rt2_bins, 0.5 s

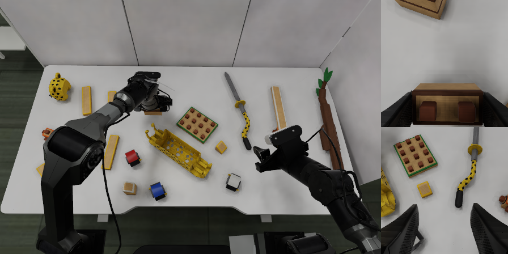R 256 -216 216, 63 31 -71, 43 -90 -1, 51. L 451 128 79, 27 2 -96, 2 -100 -2, 63. Camera 4 -2 856, 43 -1 -90, 2 -100 2

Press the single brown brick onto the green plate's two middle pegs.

0 128 128 128 128 128 128 123 125 86 132 128 128 86 196
